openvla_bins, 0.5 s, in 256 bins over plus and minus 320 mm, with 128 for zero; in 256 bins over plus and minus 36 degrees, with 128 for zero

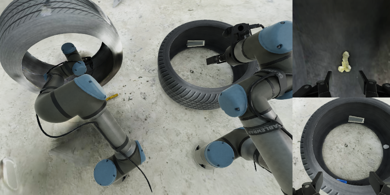R 325 -166 661, 0 -8 100, 98 -19 -1, 88. L -449 -151 1124, 2 43 90, 38 83 -41, 53. Camera 994, -9 -39 -92

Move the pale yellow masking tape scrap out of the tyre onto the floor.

128 128 128 128 128 128 255 128 131 133 130 126 124 157
